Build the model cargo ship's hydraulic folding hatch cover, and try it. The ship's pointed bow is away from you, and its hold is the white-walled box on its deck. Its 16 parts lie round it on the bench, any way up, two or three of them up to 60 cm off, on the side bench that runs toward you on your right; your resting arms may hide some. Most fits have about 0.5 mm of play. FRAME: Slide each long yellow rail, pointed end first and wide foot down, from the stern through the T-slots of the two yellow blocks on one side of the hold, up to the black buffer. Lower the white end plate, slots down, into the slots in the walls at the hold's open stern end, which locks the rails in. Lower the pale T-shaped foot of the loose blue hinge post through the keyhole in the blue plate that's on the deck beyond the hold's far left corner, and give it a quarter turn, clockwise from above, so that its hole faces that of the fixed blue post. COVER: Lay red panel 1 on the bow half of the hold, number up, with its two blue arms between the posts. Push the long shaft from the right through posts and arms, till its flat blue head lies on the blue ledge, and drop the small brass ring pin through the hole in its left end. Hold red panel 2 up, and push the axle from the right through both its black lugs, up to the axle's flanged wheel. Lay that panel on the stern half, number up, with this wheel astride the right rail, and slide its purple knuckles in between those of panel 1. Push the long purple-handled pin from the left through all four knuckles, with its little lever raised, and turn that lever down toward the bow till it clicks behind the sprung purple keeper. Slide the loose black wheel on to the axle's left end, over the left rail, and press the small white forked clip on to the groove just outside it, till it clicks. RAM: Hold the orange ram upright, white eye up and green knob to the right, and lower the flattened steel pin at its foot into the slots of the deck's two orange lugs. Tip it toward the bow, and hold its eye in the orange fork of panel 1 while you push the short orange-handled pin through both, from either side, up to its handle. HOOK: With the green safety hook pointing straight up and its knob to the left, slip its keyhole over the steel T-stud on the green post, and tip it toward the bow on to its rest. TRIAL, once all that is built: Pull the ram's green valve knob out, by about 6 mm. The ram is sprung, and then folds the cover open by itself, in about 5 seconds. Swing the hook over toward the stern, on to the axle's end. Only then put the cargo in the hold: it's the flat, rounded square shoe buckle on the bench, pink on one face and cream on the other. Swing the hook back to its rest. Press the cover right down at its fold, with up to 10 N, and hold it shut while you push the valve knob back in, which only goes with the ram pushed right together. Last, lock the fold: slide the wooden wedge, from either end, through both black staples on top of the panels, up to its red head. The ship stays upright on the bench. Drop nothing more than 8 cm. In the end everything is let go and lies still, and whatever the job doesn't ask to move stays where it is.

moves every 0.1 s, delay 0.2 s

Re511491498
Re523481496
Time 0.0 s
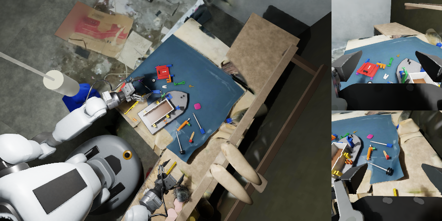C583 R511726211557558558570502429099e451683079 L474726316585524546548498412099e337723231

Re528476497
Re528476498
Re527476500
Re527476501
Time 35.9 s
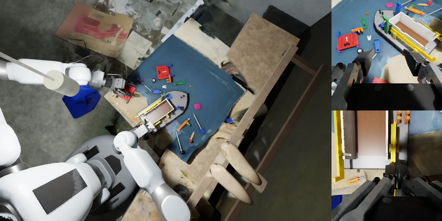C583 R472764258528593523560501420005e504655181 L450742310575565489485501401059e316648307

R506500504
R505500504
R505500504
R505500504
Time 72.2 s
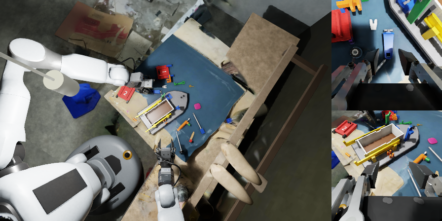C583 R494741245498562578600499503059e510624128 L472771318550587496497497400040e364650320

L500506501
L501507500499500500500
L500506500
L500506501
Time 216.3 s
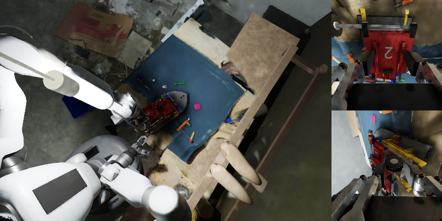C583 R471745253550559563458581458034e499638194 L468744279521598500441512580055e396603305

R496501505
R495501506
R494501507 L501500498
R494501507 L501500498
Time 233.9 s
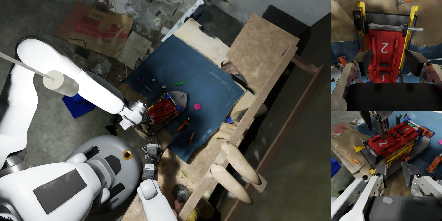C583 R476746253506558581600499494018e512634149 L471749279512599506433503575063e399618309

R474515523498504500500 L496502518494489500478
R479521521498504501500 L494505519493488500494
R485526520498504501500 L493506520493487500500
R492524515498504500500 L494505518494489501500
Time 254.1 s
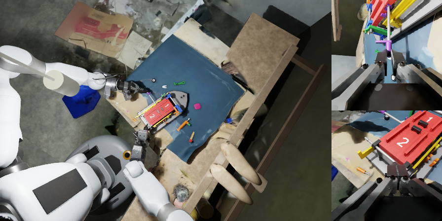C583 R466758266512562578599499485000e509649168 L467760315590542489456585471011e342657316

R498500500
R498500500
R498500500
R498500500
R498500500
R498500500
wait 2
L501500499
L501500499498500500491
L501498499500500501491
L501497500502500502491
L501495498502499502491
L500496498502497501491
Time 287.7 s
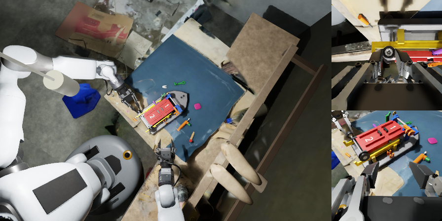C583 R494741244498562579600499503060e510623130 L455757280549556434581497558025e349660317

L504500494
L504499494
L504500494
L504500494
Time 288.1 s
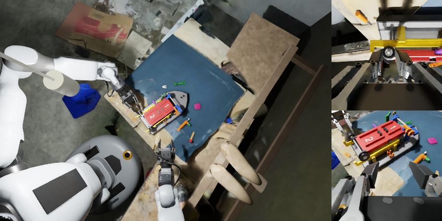C583 R494741244498562579600499503060e510623130 L456757278549556434581497558025e350660317

L504500495
L502500496
L501499498
hold
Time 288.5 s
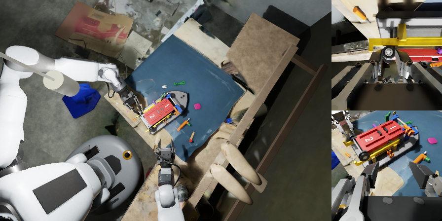C583 R494741244498562579600499503060e510623130 L457757277549556434581497558025e351660317

hold
L500500499500500500514
L500500499500500500508
L500499499500500500505
hold
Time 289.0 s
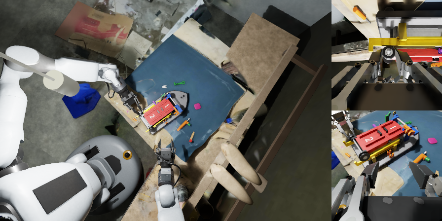C583 R494741244498562579600499503060e510623130 L457757276549556434581497558033e351660317

hold
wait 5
L494493509
L488486518
L494480524501494502506
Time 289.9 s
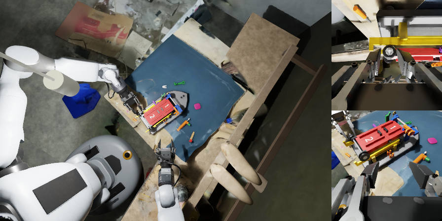C583 R494741244498562579600499503060e510623130 L456756277549557434581497558033e349659317

L504477524502488504506
L515484523503486505500
L522494523503486505500
L516498514501491503500
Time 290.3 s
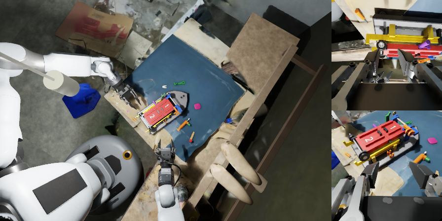C583 R494741244498562579600499503060e510623130 L457750289555562444572500570038e343655317

L516501515501491503500
L522504522502487505500
L518501516502491504500
L518503516502491504500
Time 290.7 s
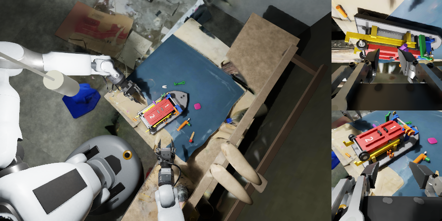C583 R494741244498562579600499503060e510623130 L465751298559567456559502581038e345654318

L522507523502487505500
L518503516502491503500
L517504517502490504500e514497502
L521508522502486506500e520498503
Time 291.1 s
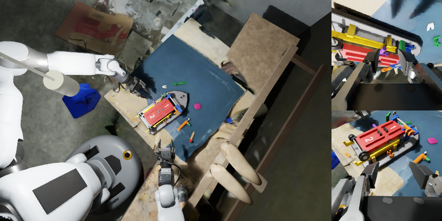C583 R494741244498562579600499503060e510623130 L472753306560572466547502588038e349654318

L517506515502491504500
L516507516502491504500
L521511523502487505500
L518507515501491503500
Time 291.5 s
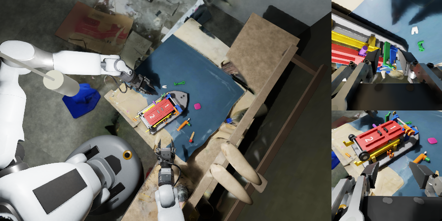C583 R494741244498562579600499503060e510623130 L479756314559578479531502595038e355654319

L514509514501491504500
L514512516502489505500
L517510512502491504500
L509508508501494502500
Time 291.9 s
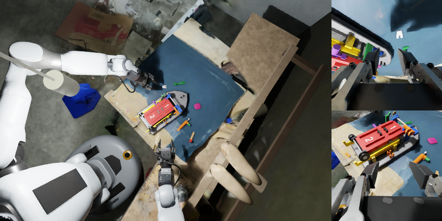C583 R494741244498562579600499503060e510623130 L487760322557582491515501599038e362656319

L506509505500495502500
L504512504500495502500e513500499
L506510502500496502500e514499499
L504508504501496502500
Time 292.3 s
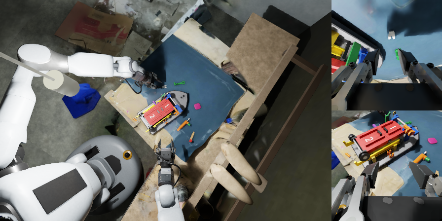C583 R494741244498562579600499503060e510623130 L490763325555583496507500600038e367658318

L505506503501496501500
L504507500500497501500
L503508500500497502500
L504507501500497502500e511498499
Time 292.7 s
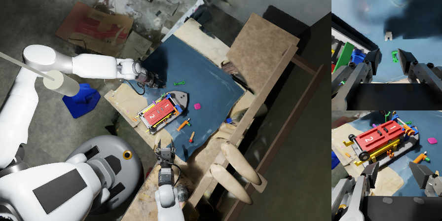C583 R494741244498562579600499503060e510623130 L492766327553585500502499600038e371658318

L503505500e510496500
L501502501
hold
hold
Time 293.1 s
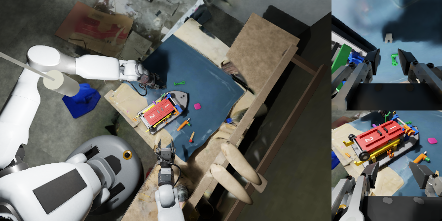C583 R494741244498562579600499503060e510623130 L492768328552586502499498600038e374658318

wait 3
L502503499
L502506500
L500507500499500501500
L498509499
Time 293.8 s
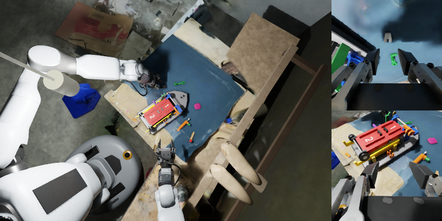C583 R494741244498562579600499503060e510623130 L494768328552585502499498600038e375659317

L500509499498500501500
L499508498e508497499
L499507500e508496499
L500507501
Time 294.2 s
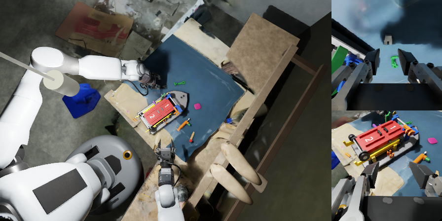C583 R494741244498562579600499503060e510623130 L493771327551586500499501600038e377659317

L502506500499500501500
L501507499
L500508499
L499508499
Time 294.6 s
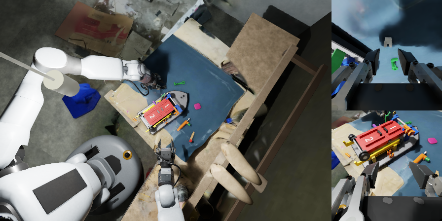C583 R494741244498562579600499503060e510623130 L495773328551586500499501600038e379659316

L501508498
L502508498
L501507498
L500507499
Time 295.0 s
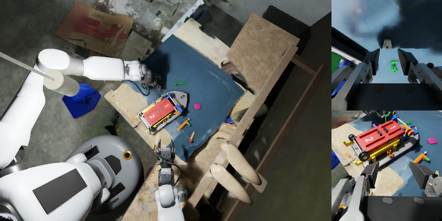C583 R494741244498562579600499503060e510623130 L495776328551586500499501600038e381660316

L501508499e508500498
L501508498e508499498
L500503500500500500462
L498503499499500501462
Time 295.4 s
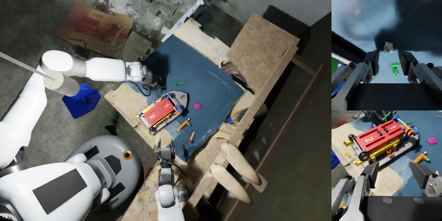C583 R494741244498562579600499503060e510623130 L496778328551586500499501600038e383661315

L497503499499500501475
L498502499500500500484
L498502498500500500484
L497502498500500501484
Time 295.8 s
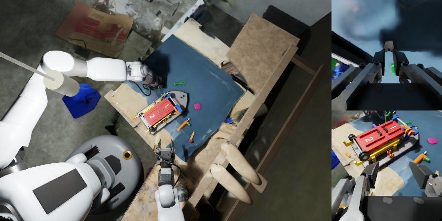C583 R494741244498562579600499503060e510623130 L497778328551586499499501600017e384661315

L497502499
L498502499
L498502499
L498502499
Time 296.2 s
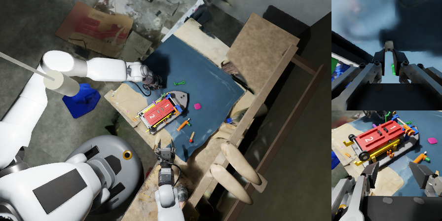C583 R494741244498562579600499503060e510623130 L496778328551586500499501600017e383660315

L498502499
L498502499
L498502499
L498502500
L498491500498498499490
L498479501497496499490
L501475503495490496490
L504476501493486494490
L497485497492485495490
L495488496492485496490
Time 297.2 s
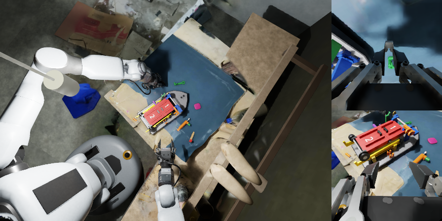C583 R494741244498562579600499503060e510623130 L495770329554584501485509598017e378659317

L494489494491485496490e483497503
L494489495491484496490e483497503
L492490496492485497490
L493491494491485497490
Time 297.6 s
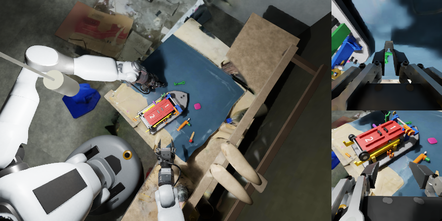C583 R494741244498562579600499503060e510623130 L492767329557582504463522590017e370659318

L491493493490484498490
L490493493490484499490
L490493493490485499490
L490494493490485499490
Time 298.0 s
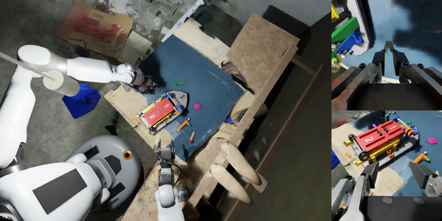C583 R494741244498562579600499503060e510623130 L487764328557582506443535575017e363660318

L489495493489485500490
L489495492489486501490
L489494492489486501490
L488495491489486501490
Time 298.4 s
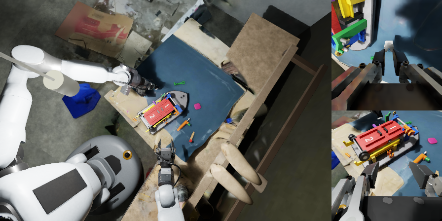C583 R494741244498562579600499503060e510623130 L482763325555583505428544554017e357660318

L487496490488487502490
L488496490488487502490
L488496491488487502490
L487497488487487502490
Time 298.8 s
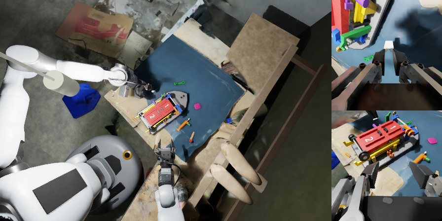C583 R494741244498562579600499503060e510623130 L476763321552585500418550530017e353660317

L487496488487488503490
L488496487486489503490
L489495487486489503490
L487496488486489503490
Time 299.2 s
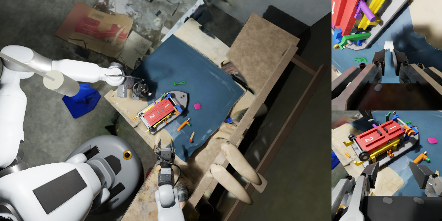C583 R494741244498562579600499503060e510623130 L470762314549587491413549504017e349660317

L488495486485490503490
L488495486485490503490
L489494485485491503490
L488495485484492503490
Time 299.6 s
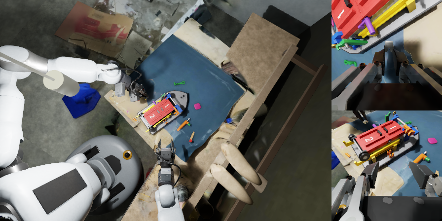C583 R494741244498562579600499503060e510623130 L464761307547586478412543480017e345660316

L489494484484492503490
L489494486484492503490
L490493485484493502490
L490493485484494502490
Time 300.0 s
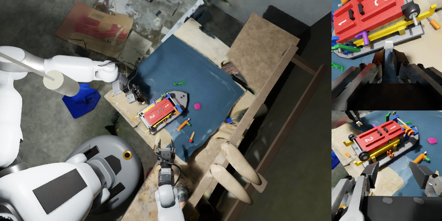C583 R494741244498562579600499503060e510623130 L459759297546580462413532461017e342660316

L490493484483494502490
L492493486484495501490
L494497494491497501490
L496498495492497501490
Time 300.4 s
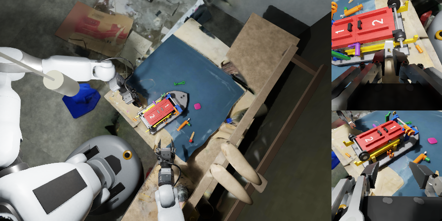C583 R494741244498562579600499503060e510623130 L455756288548569446416519449017e339660315

L498496492490497500490
L496499494491497501490
L498499495493498501490
L500499498497499500490
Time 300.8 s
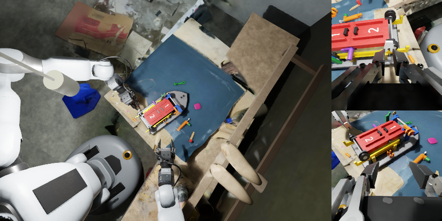C583 R494741244498562579600499503060e510623130 L454755285550562439418511444017e339662314

L501500498496499500490
L502500496492498500490
L502502495491498500490
L502503496492498500490
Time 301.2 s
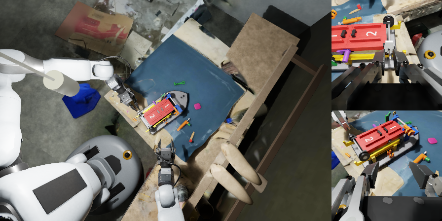C583 R494741244498562579600499503060e510623130 L454754282551556435419506442017e339663314

L501502499495499500490
L500501502
L501500503
hold
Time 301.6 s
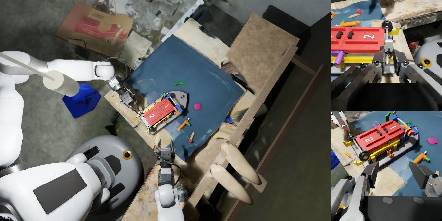C583 R494741244498562579600499503060e510623130 L454755280552551431419501441017e341665314

hold
L501502501
L501505502
L500506502
L499507503501500501490
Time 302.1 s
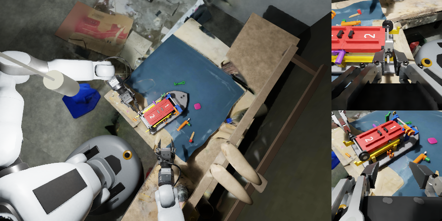C583 R494741244498562579600499503060e510623130 L454756280552550431419502441017e341666314

L499508502
L500507502
L499504501
L499502501
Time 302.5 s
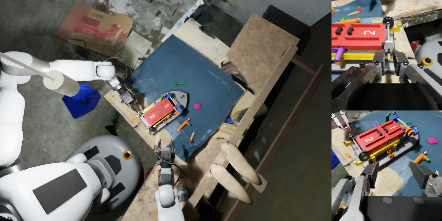C583 R494741244498562579600499503060e510623130 L454758281551551431419501441017e342667314

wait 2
L500503500
L500504500501500500490
L501504499
L503502498
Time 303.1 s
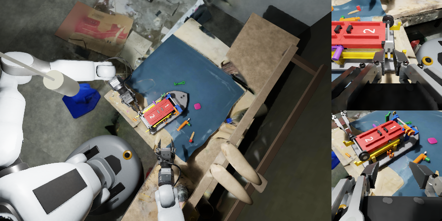C583 R494741244498562579600499503060e510623130 L454759281551552431419502441017e343667314

L502503498
L501504499
L500504500
L500502500
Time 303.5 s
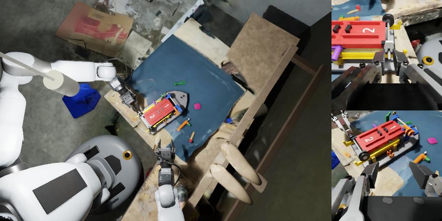C583 R494741244498562579600499503060e510623130 L454760280551552431419502441017e343668314

L500502501
L500502501
L500502501
L500502501
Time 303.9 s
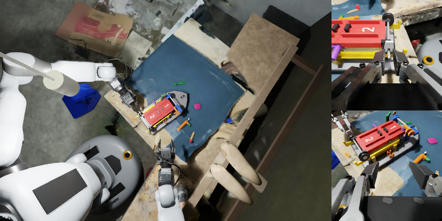C583 R494741244498562579600499503060e510623130 L454760280551551431419502441017e343668314

L500502502
L499502502
L499502502
L499502502
L499502503
L499502503
L498502503
L498502503
L499504503
L499505503
L499505502
L500500500500500500490
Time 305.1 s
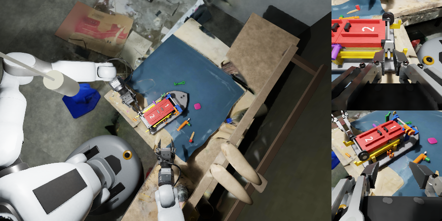C583 R494741244498562579600499503060e510623130 L454760281551551431419502442017e343668314

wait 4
L500499501501499502490
L499499501
hold
L499500501
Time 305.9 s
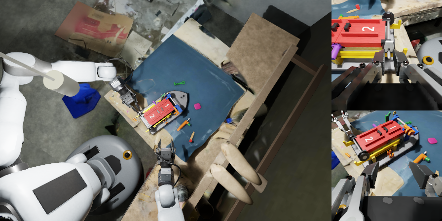C583 R494741244498562579600499503060e510623130 L454760280551552431419501441017e343668314

L499500502
L499501502
L499501502
L499501502
L499501502
hold
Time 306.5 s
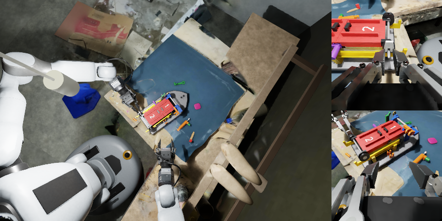C583 R494741244498562579600499503060e510623130 L454761281551552432419501441017e343668314

hold
L499500501
hold
L499500501
L499500501
hold
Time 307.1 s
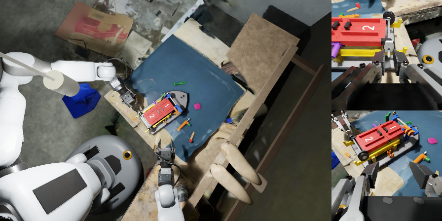C583 R494741244498562579600499503060e510623130 L454761281551552432419502441017e343668314

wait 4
L500501501
L501502500
L501504500
L500504500
L500505500
